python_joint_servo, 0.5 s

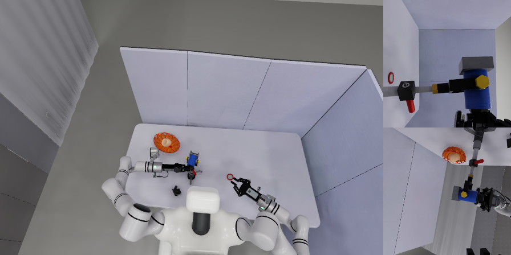R joints -36 85 -95 -105 -33 -69 239, 224 -158 333, 56 83 -1, -82 54 -19, 14. L joints -30 -92 123 36 25 93 -145, 304 66 242, 2 -100 0, -1 0 100, 23. Camera -119 42 1399, 50 1 -86, 6 -100 2
right.servo_j([-0.623, 1.486, -1.666, -1.836, -0.575, -1.202, 4.164])
right.gripper.move(0.014)
left.servo_j([-0.520, -1.607, 2.150, 0.626, 0.428, 1.624, -2.531])
left.gripper.move(0.023)

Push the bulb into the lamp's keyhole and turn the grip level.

left.servo_j([-0.462, -1.438, 2.169, 0.990, 0.484, 1.374, -2.654])
left.gripper.move(0.011)
